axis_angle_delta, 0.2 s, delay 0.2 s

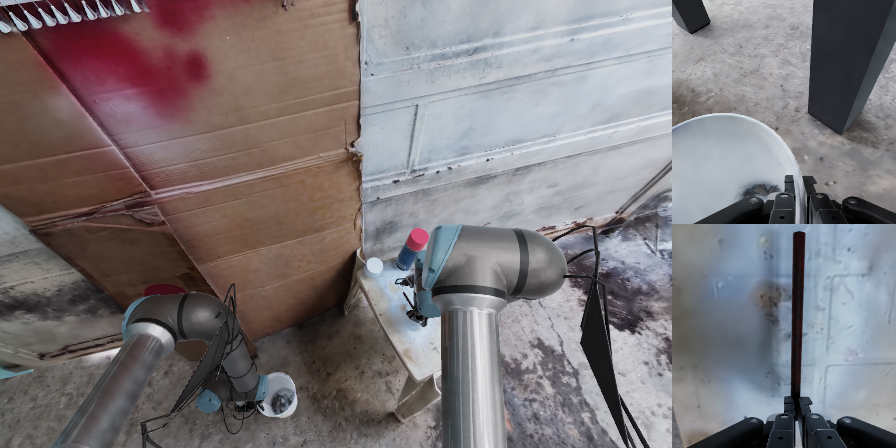R 527 -205 476, -29 -10 -95, 51 -86 -7, 7. L 218 383 215, -38 -42 -83, -67 74 -7, 10. Camera 121 -12 1663, 56 11 -82, 11 -99 -6

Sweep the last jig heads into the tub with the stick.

right position: 0.0 0.0 -0.7; rotation: 0.28 0.79 0.55 0.1; gripper: 0.0
left position: 0.1 0.0 -0.8; gripper: 0.0
